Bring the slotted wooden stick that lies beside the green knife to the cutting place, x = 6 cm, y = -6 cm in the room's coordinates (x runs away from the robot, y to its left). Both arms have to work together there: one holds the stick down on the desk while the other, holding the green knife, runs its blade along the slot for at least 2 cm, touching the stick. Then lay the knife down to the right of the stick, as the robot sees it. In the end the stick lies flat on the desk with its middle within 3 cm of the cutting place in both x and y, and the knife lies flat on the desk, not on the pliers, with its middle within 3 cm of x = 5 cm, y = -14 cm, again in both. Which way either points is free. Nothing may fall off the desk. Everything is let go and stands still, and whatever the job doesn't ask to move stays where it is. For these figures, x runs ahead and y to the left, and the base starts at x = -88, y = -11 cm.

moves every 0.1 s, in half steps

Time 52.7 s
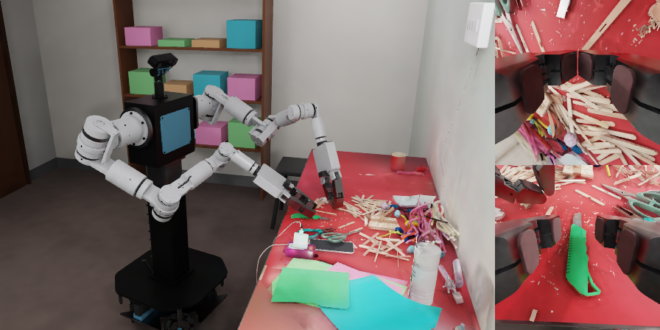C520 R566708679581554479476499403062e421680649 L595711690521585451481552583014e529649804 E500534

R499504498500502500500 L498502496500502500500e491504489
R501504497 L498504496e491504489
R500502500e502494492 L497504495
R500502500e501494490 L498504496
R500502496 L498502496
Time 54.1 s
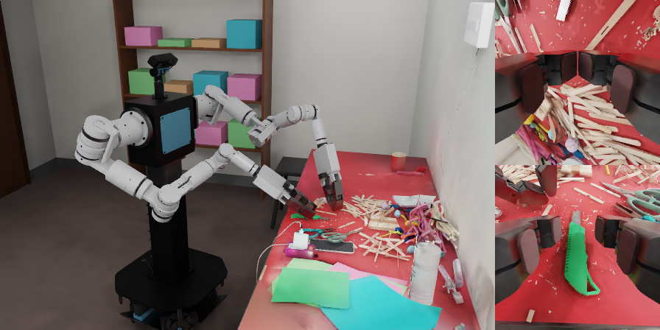C520 R566710678581554478475499403062e422680648 L594713688520585451482552583014e527650802 E500534

R500504500
R499504498 L499502498
R500504500
R500504500 L501502497
R500504500
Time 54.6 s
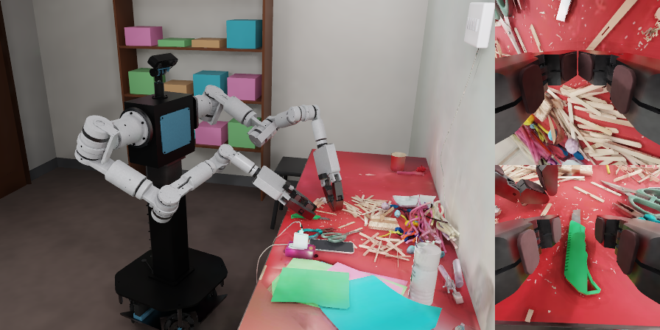C520 R566711678581554479475499403062e421680648 L594713688520585451482552583014e527650802 E500534

R500506500
R500504500 L500502500
R500504500
R500506500 L501502497
R500506500
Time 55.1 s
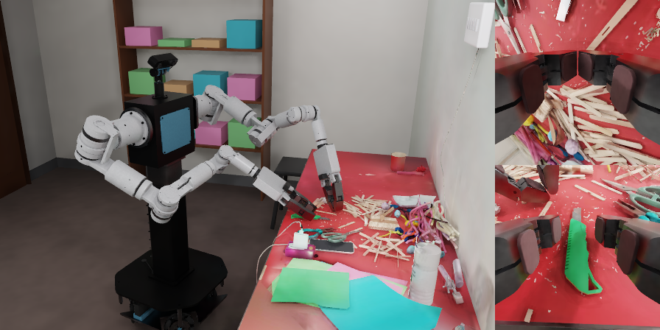C520 R566712679581554479475499403062e421681648 L594713688520585451482552583014e527650801 E500534

R500506500
R499506498 L500502500
R499506498 L502504499
R500506500
R500504500
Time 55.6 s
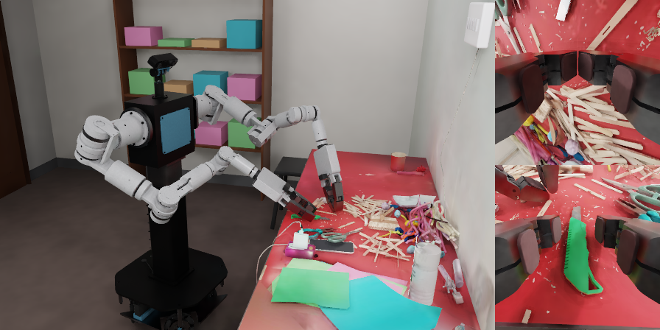C520 R566712679581554479475499403061e420681648 L595714687520585451482552583014e527650801 E500534

R500500500
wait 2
R498500501
R497498499
R500496500
hold
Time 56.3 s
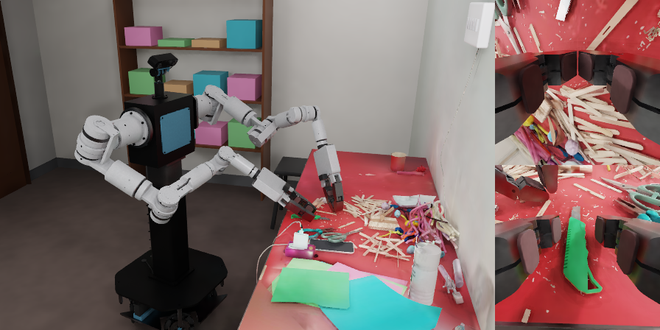C520 R566712678581554478475499403062e420681648 L595714687520585451482552583014e527650801 E500534

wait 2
R500504500500500500491
R500504500500500500491
R500504500500500500493
R500506500500500500493
R500504500500500500491
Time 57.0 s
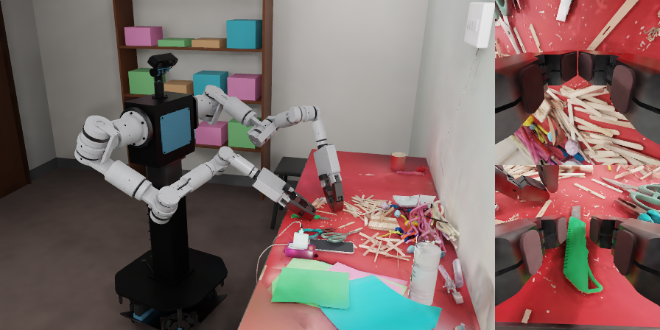C520 R566713679581554479475499403041e420681648 L595714687520585451482552583014e527650801 E500534

R500502500500500500490
R500502500500500500505
hold
hold
hold
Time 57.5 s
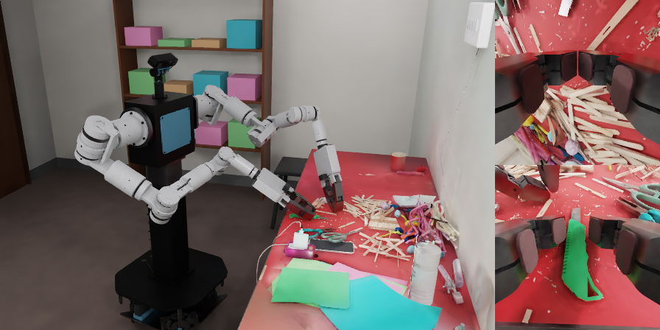C520 R566713679582554479475499403035e420681648 L595714687520585451482552583014e527650801 E500534

hold
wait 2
R500490500
R500480500
R500478500516508500500
R497478499530514501500
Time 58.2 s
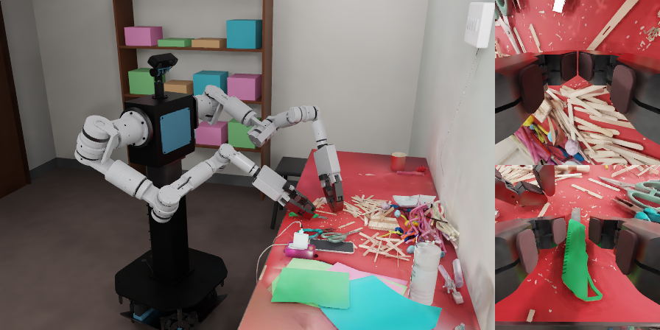C520 R565711678580556480471506404035e421680648 L595714687520585451482552583014e527650801 E500534

R496480500534514504500
R493482499536516503500
R490482499535516501500
R487484498533516502500
R486488496533516502500e502492487
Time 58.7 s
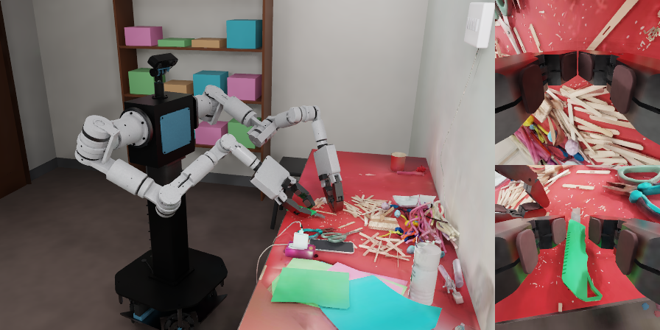C520 R562707677576564488457535417035e422680649 L595714687520585451482552583014e527650801 E500534

R487488498535516501500e499494482
R485488494533516502500
R484490495534514504500
R484492495536514503500
R485492494535516501500
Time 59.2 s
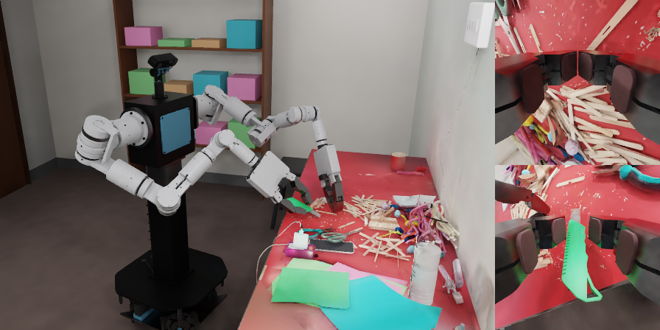C520 R558704676573568499445558440035e421680646 L595714687520585451482552583014e527650801 E500534

R483494494533516502500e491504480
R483494494534516504500e493502474
R484494488533516502500
R485494494531516503500
R489498497520510503500
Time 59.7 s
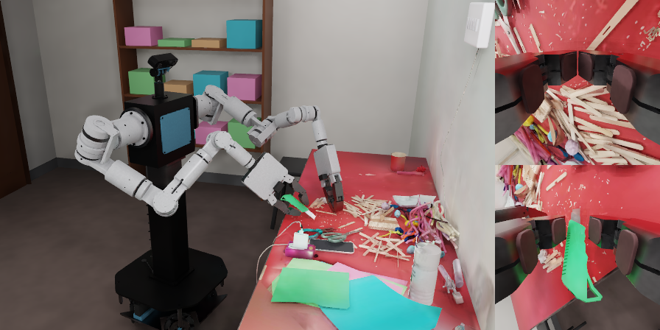C520 R554703674572569508436570469035e418683643 L595714687520585451482552583014e527650801 E500534

R492494498518508499500e489502476
R489496497523510501500e487504473
R490498490520510503500
R491496496520510503500
R492496498519508501500
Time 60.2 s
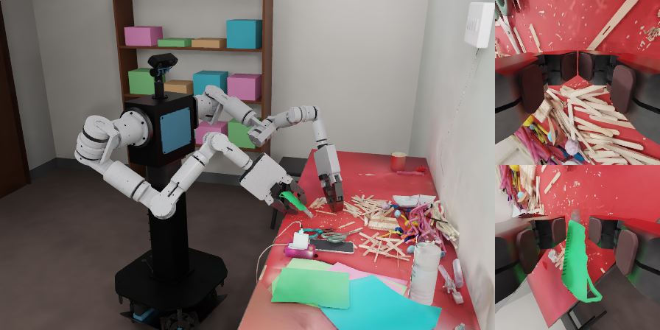C520 R551702674572568515433574488035e416685640 L595714687520585451482552583014e527650801 E500534

R492496498517508502500e488506482
R492498498516508500500e488504479
R490494494523510501500
R485492494531514503500
R490486494529514502500
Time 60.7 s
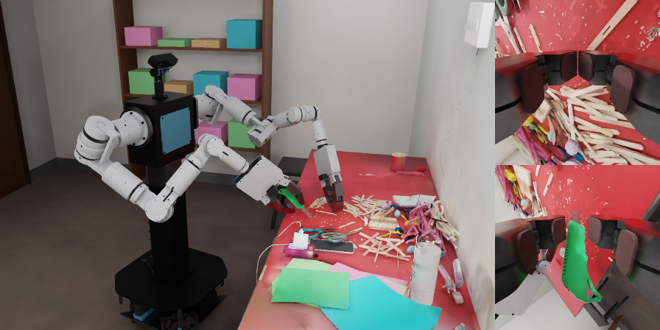C520 R549700673573565522432573509035e412688638 L595714687520585451482552583014e527650801 E500534

R492486498524512503500
R495492498514506501500e493502488
Re494498485
R500500496
hold
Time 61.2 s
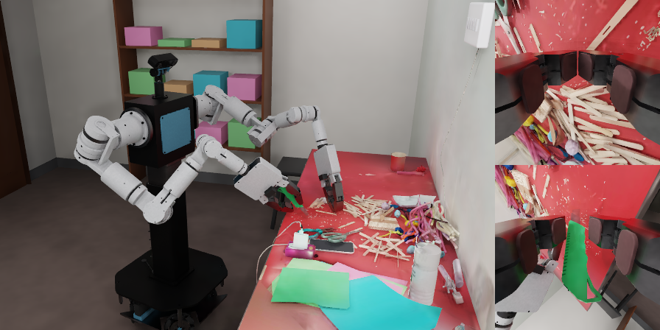C520 R547699673573563526432570521035e411689637 L595714687520585451482552583014e527650801 E500534

hold
L502500499
L504500500
L504500500
hold
L502502499
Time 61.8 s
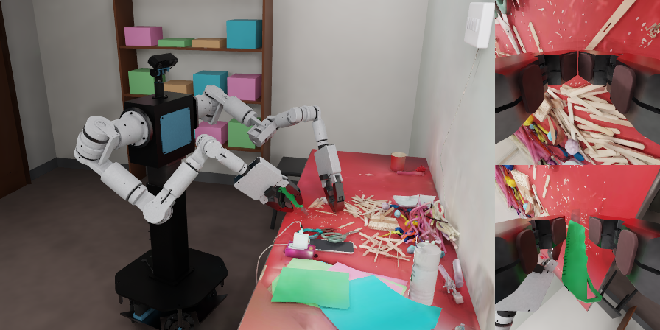C520 R547699673573563526432570521035e411689637 L595714687520585451482552583014e527649801 E500534

L502504499
L502504499
L502504499
L502504499
L502506499
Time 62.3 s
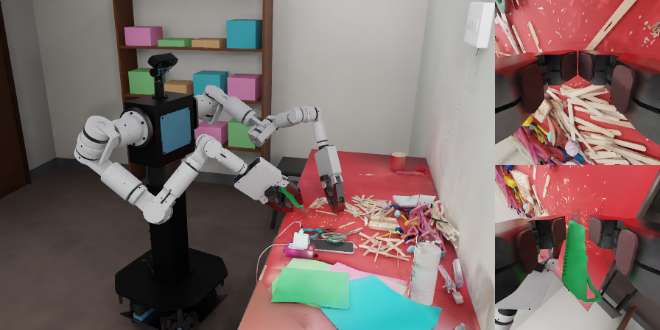C520 R547699673573563526432570521035e411689637 L596715687520585451482552583014e527649801 E500534

L501506497
L501504497
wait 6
L500504500
L496504497
L495504496
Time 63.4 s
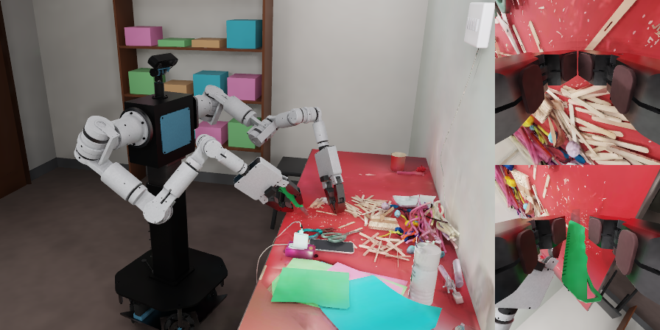C520 R547699673573563526432570521035e411689637 L596715686520585451482553583014e527649800 E500534

L492502493
L488502491
L484502488
L482502487
L479504487
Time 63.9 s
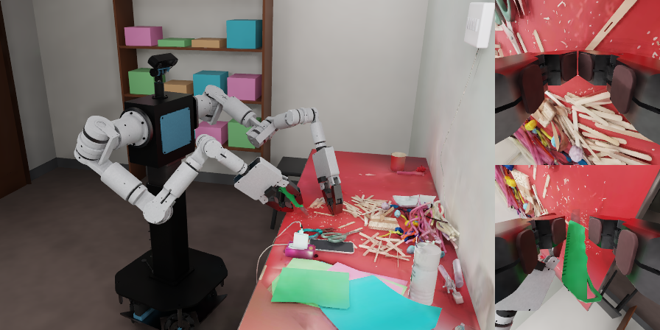C520 R547699673573563526432570521035e411689637 L593715683520584450483553583014e526650799 E500534

L478502485
L478504485
L481502486
L481502486
L480502484
